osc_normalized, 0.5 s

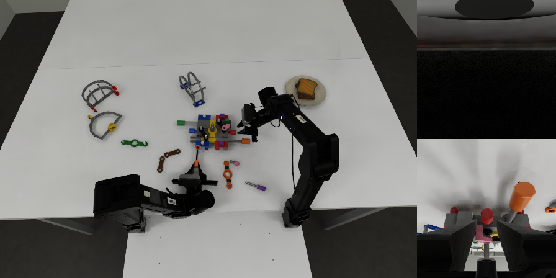R 346 -118 56, 5 64 -76, -100 8 -1, 29. L 203 65 30, 98 -8 -17, 8 100 0, 14. Camera -170 9 908, 49 0 -87, -3 -100 -2

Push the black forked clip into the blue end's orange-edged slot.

[0.002, 0.052, -0.065, -0.007, -0.002, 0.005, 0.33, 0.000, 0.000, 0.001, 0.000, 0.000, 0.000, 1.00]
